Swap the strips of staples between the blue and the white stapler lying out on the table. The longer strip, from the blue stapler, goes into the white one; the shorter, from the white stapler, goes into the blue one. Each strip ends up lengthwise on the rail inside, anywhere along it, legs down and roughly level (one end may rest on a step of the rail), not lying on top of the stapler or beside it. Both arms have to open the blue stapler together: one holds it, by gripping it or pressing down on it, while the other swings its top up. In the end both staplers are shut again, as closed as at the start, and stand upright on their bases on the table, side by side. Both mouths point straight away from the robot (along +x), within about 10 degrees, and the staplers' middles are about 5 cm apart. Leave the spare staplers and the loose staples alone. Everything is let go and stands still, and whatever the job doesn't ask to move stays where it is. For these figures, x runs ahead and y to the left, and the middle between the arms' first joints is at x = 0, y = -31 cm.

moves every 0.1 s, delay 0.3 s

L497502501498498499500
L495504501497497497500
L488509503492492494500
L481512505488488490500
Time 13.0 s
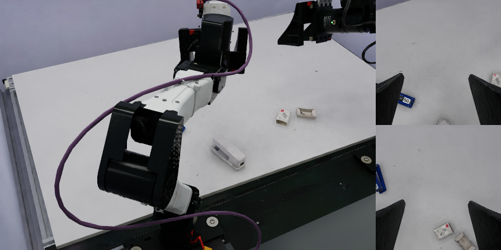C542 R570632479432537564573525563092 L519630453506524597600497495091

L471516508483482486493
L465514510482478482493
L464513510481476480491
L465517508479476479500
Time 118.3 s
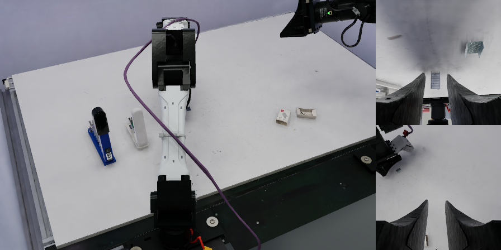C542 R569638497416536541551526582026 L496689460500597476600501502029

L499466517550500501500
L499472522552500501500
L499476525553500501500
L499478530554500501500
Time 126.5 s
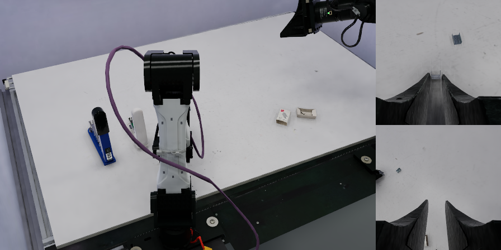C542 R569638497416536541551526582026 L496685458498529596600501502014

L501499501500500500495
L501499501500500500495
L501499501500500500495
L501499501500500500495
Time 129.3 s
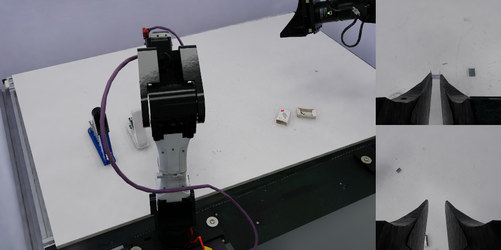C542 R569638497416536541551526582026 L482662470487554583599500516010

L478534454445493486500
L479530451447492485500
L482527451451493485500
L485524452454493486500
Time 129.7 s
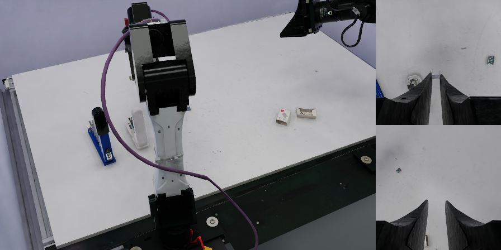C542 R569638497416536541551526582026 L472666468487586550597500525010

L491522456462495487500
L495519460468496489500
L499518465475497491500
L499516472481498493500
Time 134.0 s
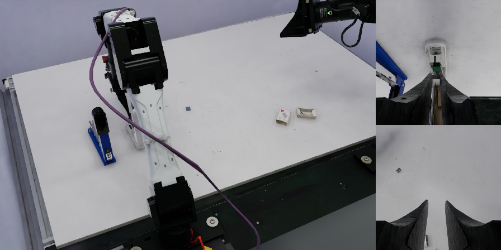C542 R569638497416536541551526582026 L465679454503600490594501535010

L499504500499495500500
L499501501500496500500
hold
hold
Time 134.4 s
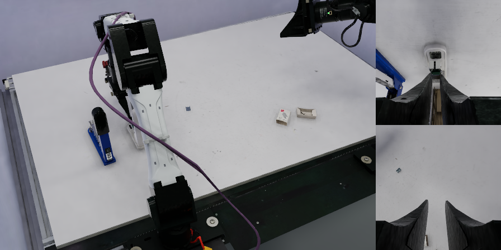C542 R569638497416536541551526582026 L465682453504599488593501537010

hold
L499500501500498500514
L499500501500498500514
L499501501500499500511
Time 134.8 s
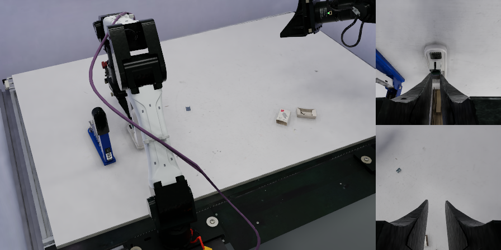C542 R569638497416536541551526582026 L465682453504599488592501538010

hold
hold
hold
L500499501
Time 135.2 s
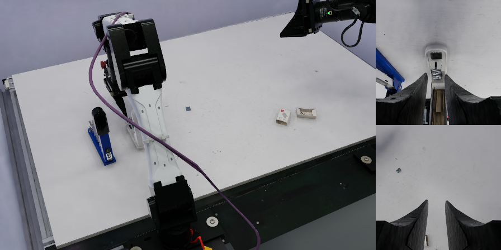C542 R569638497416536541551526582026 L465681453504599488592501539023

L500497501501499500500
L500492501503499501500
L500487501504500502500
L500480502510500504511
L500473502516500507511
L500465501525500510518
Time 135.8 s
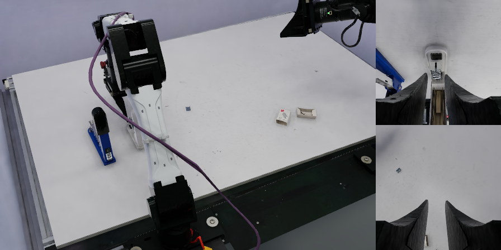C542 R569638497416536541551526582026 L464682453504599488592501540023

L499459504533500514511
L498459507539500517517
L497464510542500518510
L498471510544500519511
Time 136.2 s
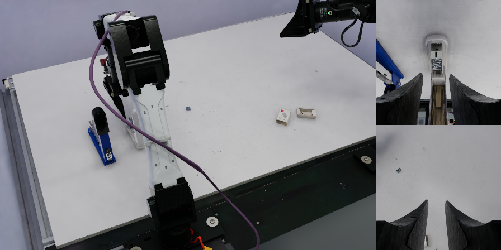C542 R569638497416536541551526582026 L466677450501600497592501540040

L499475510545501520505
L500477508545501520500
L501475509546501521500
L501476510545501520500
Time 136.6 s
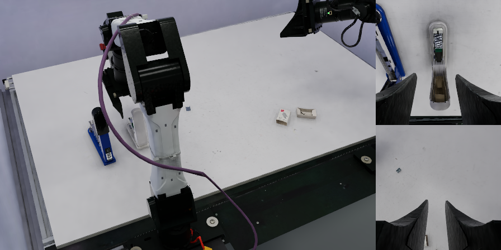C542 R569638497416536541551526582026 L467669445487595529591500541055

L502478509543501519500
L502482509538501517500
L502484508534500515500
L501488508529500513500
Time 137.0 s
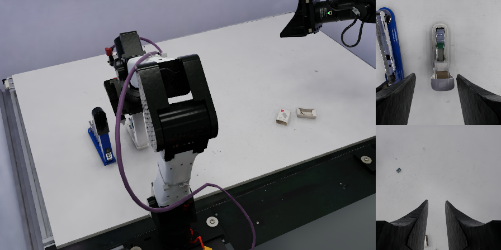C542 R569638497416536541551526582026 L469668439473577558591501541057

L501491506526500511500
L500488508521500509500
L499484510517500507500
L499479513514501506500
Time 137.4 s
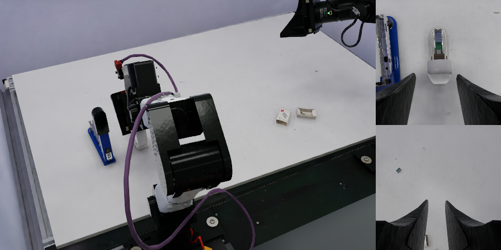C542 R569638497416536541551526582026 L471670437467558574591501540057

L499481511512501505500
L500485508510501504500
L501488507508501503500
L501489506508501503500
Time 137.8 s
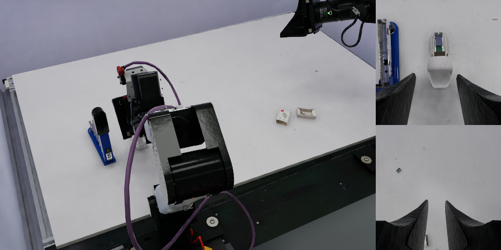C542 R569638497416536541551526582026 L471670438464550579591501541057

L501490505507501503500
L501489505507501503500
L501490505507501503500
L501490505507501503500
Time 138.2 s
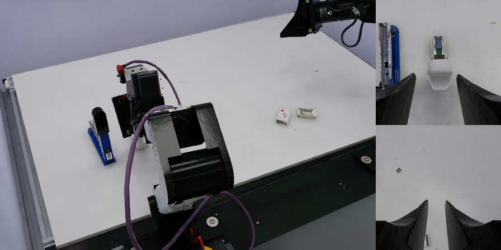C542 R569638497416536541551526582026 L471670438464549579591501541057

L501490505507501503500
L501490505507501503500
L501490505507501503500
L501490505507501503500
L501492504506501502500
L500493504504500502500
L500495503503500501500
L500497502
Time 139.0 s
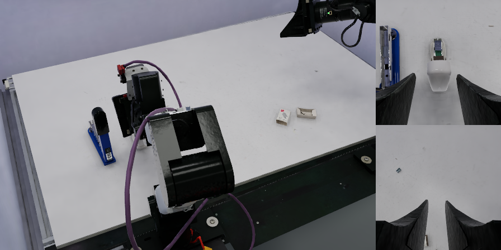C542 R569638497416536541551526582026 L471668438464545582591500540057

L500497502
L500497502
L500498502
L500498502
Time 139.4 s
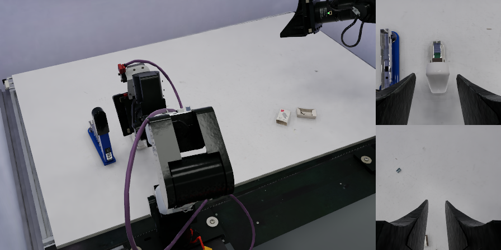C542 R569638497416536541551526582026 L471668439464544582591500540057

L500498502
L500498501
L500498501
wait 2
L500499501501500501460
L500499501501500501460
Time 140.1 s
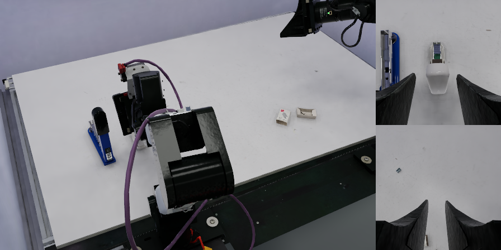C542 R569638497416536541551526582026 L471667439463543582591500540057

L500499501500500501460
L500499500500500500472
L500499500500500500472
L500499500500500500472
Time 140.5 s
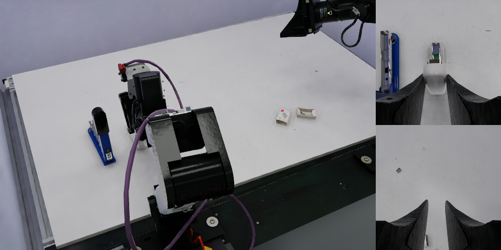C542 R569638497416536541551526582026 L471667439464543583592500540028

L499500502498500499490
L499500503496499498490
L498502506490499496490
L496504510483498493490
L494506513476498489490
L494508513471497486490
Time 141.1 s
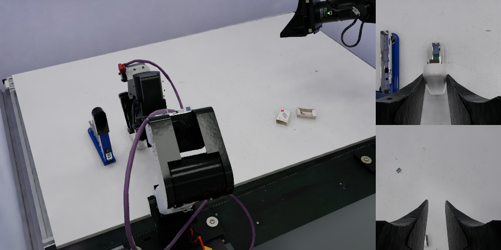C542 R569638497416536541551526582026 L471667439464544582591500540028

L494512509468497484490
L495516505466497483490
L497520499465497482490
L500522495464498481490
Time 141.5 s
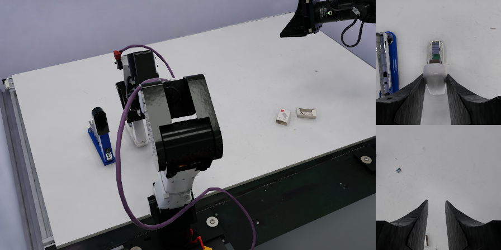C542 R569638497416536541551526582026 L469668445466562571591502541028

L501522492464498481490
L502521489464498481490
L504522486464498481490
L506523483463498480490
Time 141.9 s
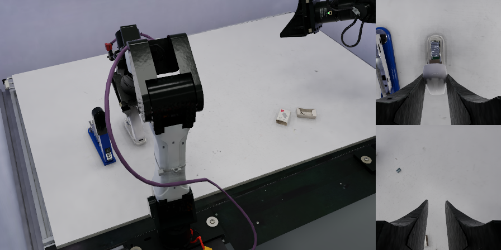C542 R569638497416536541551526582026 L466673451476586545590502543028

L507523480464498481490
L508523478465498481490
L509522476467498482490
L509520474469499483490
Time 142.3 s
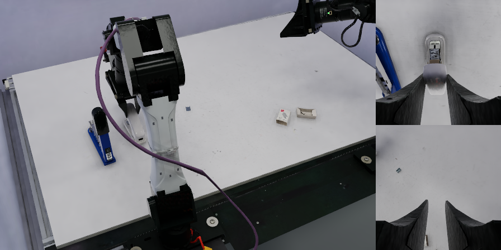C542 R569638497416536541551526582026 L465677454487597522590502543028

L510515473475499486490
L511511473481499489490
L511508473485499491490
L509505478488499492490
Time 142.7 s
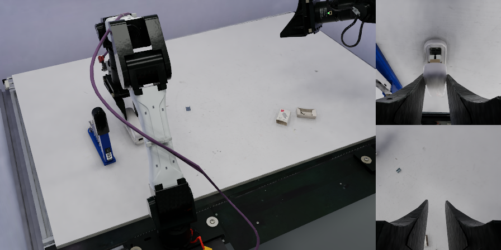C542 R569638497416536541551526582026 L464682455498600499590502544028

L508504479489499493490
L508504480489499493490
L507504480489499493490
L507504480489499493490
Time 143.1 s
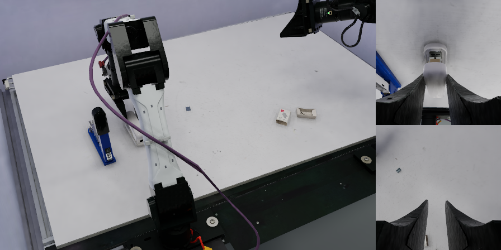C542 R569638497416536541551526582026 L465683454500600496590502544028

L507504481489499493490
L507504481490499494490
L507503481490499494490
L507503481490499494490
L507503481490499494490
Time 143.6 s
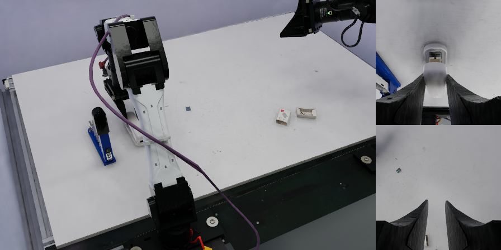C542 R569638497416536541551526582026 L465683453500600495590502544028

L507503482490499494490
L507503481490499494490
L506503482491499494490
L505502484491499495490
L505502484492499495490
L505502484492499495490
L505502484492499495490
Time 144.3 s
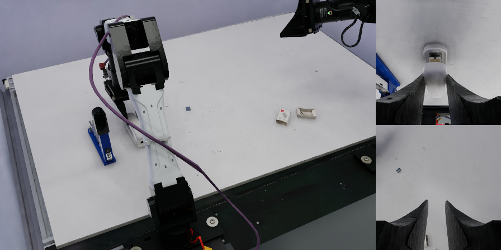C542 R569638497416536541551526582026 L465683452502600493590501544028

L505502484492499495490
L505502484492499495490
L505502485492500495490
L504501488493500496490
L503499492496500498490
L502498496
L501497497
L501497497
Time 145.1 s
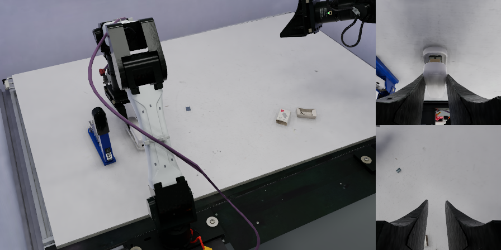C542 R569638497416536541551526582026 L466684450505599488589501545028

L501499499499500500514
L500500500500500500500
L500500500500500500518
L499499502501500500507
L499497502
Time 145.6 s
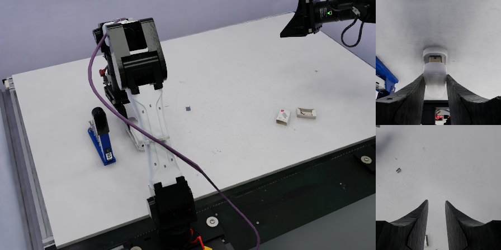C542 R569638497416536541551526582026 L466685449506599487589501545039

L499497502
L499497502
L499497502
L499494503503500501500
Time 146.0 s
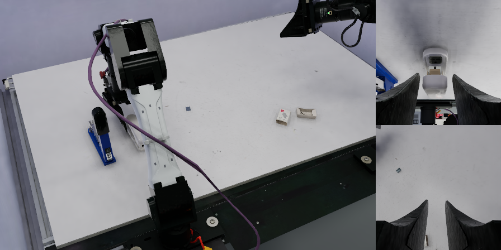C542 R569638497416536541551526582026 L466685449506599486589501545045

L499491503504500501500
L498483504506500502500
L498475506508500503500
L498464508512500505500
L499453511516501507500
L504449515522502509500
L510451518525504510500
L521462524529506512500
L529471533533508514500
L535478540538510516494
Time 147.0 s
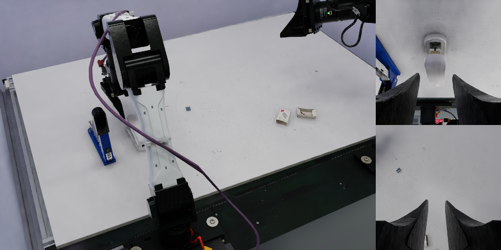C542 R569638497416536541551526582026 L466676449502600496589500545045

L535478546542509517494
L530477551546507516493
L526475554549505516500
L523475555551503514500
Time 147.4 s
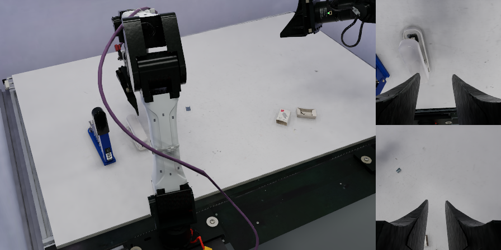C542 R569638497416536541551526582026 L479672452494598521595499532040

L522474554552502512500
L522471555554501510500
L522466555556500509500
L523461555558500507500
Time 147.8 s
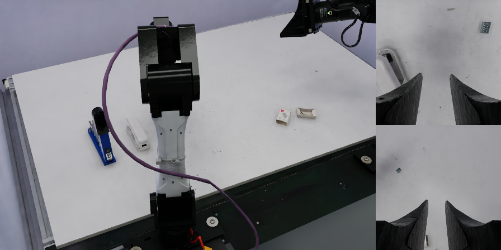C542 R569638497416536541551526582026 L489675458487585552597500523038

L524456554559500506500
L523452552559500505500
L523456548557500505500
L521464538549500504500
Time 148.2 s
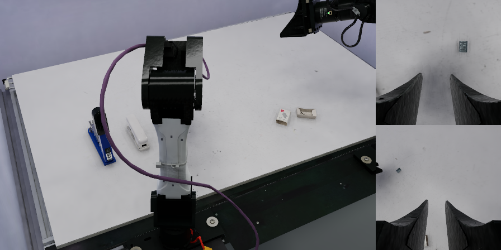C542 R569638497416536541551526582026 L496679466485561578598500518038

L519466531544500504500
L513466524536499503500
L507465518528498502500
L502466513521498501500
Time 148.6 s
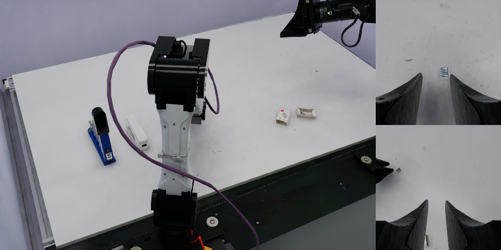C542 R569638497416536541551526582026 L501681473486539591599499516038

L501472509516498501500
L501479506512498500500
L502482504510498500500
L502478504510499500500
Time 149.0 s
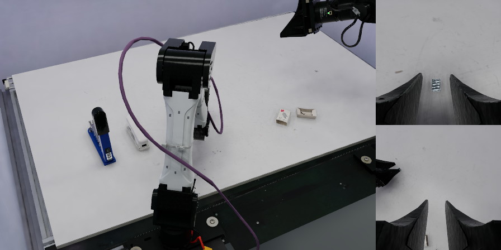C542 R569638497416536541551526582026 L503681477485523596599499515038

L503476505510499500500
L503477504510499500500
L503477504510499500500
L503477504510499500500
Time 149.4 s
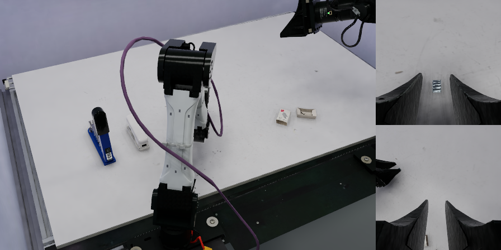C542 R569638497416536541551526582026 L503683477485523596599499516038

L503477504510499500500
L503477504510499500500
L502478504509499500500
L501481503508499500500
L500485503506500499500
L500487502505500499500
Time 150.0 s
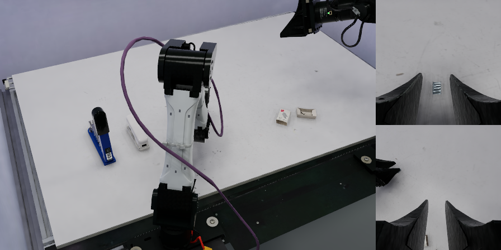C542 R569638497416536541551526582026 L503681478484520597599499517038

L500489502504500499500
L500489502504500499500
L500489502504500499500
L500489502504500499500
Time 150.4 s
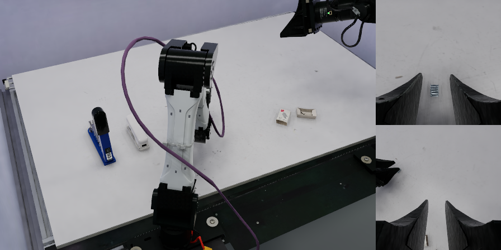C542 R569638497416536541551526582026 L504680478484518597599499516038

L500489502504500499500
L500489502504500499500
L500490502504500499500
L500491502503500499500
L500493501
L500494501
L500495501
L500495501
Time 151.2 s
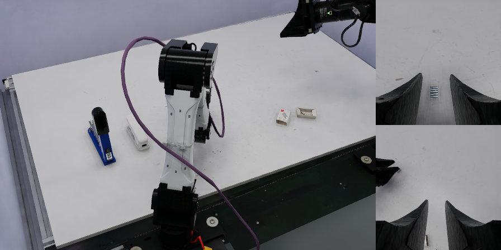C542 R569638497416536541551526582026 L504678478484516597599498516038

L500495501
L500496500
L500499500500500500500
L500501499
L499505499499500500500
L499508498498500500500
L499511497497500501500
L499515496496500501500
L499518496495500501500
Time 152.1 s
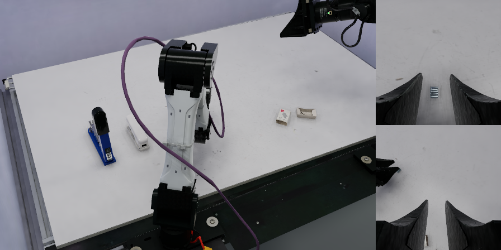C542 R569638497416536541551526582026 L504678478484516597599498516038

L499520496494500501500
L499519496495500501500
L499519496495500501495
L500521495494500501495
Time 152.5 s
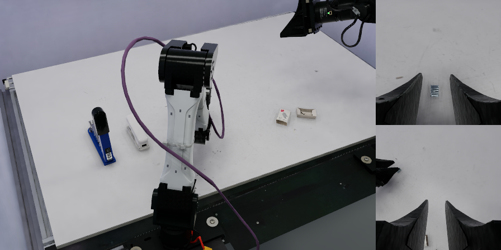C542 R569638497416536541551526582026 L504680477484517597599499516038

L500519496495500501500
L500519495495500501500
L499520495494500501500
L500519495495500501500
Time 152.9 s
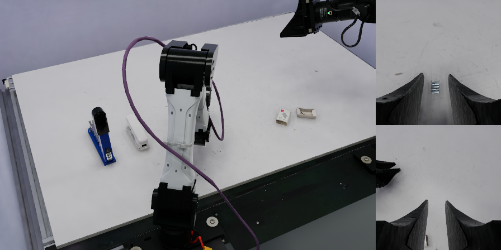C542 R569638497416536541551526582026 L504682477484519597599499516034

L500516496495500501500
L500514497496500501500
L500512497496500501500
L500512497496500501500
